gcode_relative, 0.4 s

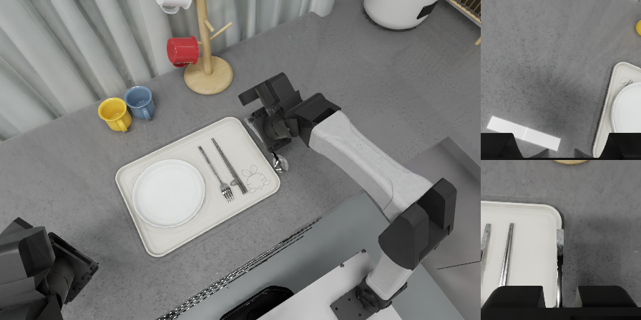R 426 -262 69, 49 4 -87, 5 -100 -1, 5. L 358 209 136, 56 5 -83, 33 -93 16, 30. Camera 153 -3 758, 36 -23 -90, -52 -86 1

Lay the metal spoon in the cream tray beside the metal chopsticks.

T1 G91 G1 X9.6 Y41.4 Z-30.0 A-0.3 B1.4 C0.0 S0.0
T2 G91 G1 X0.0 Y0.0 Z0.0 A0.0 B0.0 C0.0 S30.3
